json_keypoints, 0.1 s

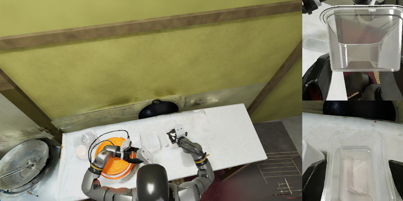R 357 -147 167, 75 22 -62, 27 -96 -2, 69. L 200 54 258, -17 -97 -19, -91 9 39, 59. Camera -100 7 1187, 57 -2 -82, -7 -100 -2
{"right": {"points": [267.1, -173.7, 241.5, 345.4, -104.5, 167.6, 369.2, -189.9, 166.0]}, "left": {"points": [221.0, 169.9, 280.9, 164.4, 57.3, 273.6, 236.3, 50.6, 242.7]}}

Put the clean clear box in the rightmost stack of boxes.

{"right": {"points": [267.2, -171.2, 224.4, 345.6, -102.9, 150.7, 368.8, -185.5, 148.8]}, "left": {"points": [221.0, 169.9, 281.1, 166.1, 57.1, 272.9, 234.4, 50.8, 243.5]}}
